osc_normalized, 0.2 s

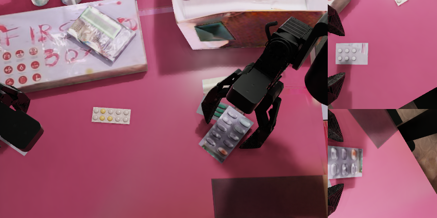R 385 -117 12, -42 32 -85, 61 79 0, 78. L 377 300 46, 0 1 -100, -86 52 0, 69. Camera 156 -7 856, 32 1 -95, 3 -100 0

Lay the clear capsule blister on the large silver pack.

[0.001, 0.000, -0.005, 0.012, 0.002, 0.000, -0.13, 0.000, 0.000, 0.000, 0.000, 0.000, 0.000, -0.44]
